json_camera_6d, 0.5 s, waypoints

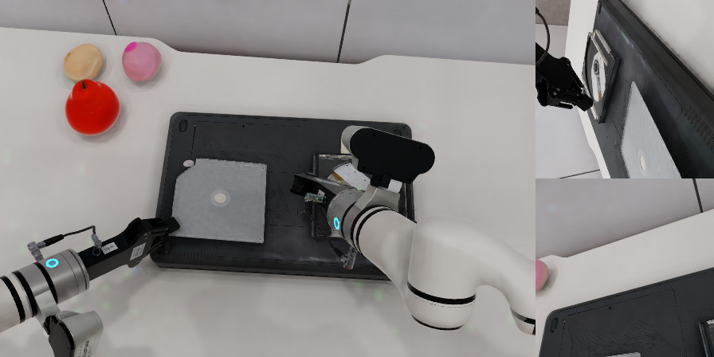R 58 1 766, -27 -24 93, 93 20 32, 0. L -133 67 753, 72 -33 61, -34 60 72, 5. Camera 782, 0 -41 -91
{"right": {"position": [0.058, 0.001, 0.766], "rotation": [0.267, -0.949, -0.169, 0.926, 0.203, 0.319], "gripper": 0.000}, "left": {"position": [-0.133, 0.067, 0.753], "rotation": [0.605, 0.728, -0.323, -0.337, 0.601, 0.724], "gripper": 0.005}}

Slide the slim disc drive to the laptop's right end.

{"right": {"position": [0.058, 0.001, 0.766], "rotation": [0.267, -0.949, -0.169, 0.926, 0.204, 0.319], "gripper": 0.000}, "left": {"position": [-0.135, 0.072, 0.757], "rotation": [0.605, 0.727, -0.325, -0.351, 0.610, 0.711], "gripper": 0.000}}
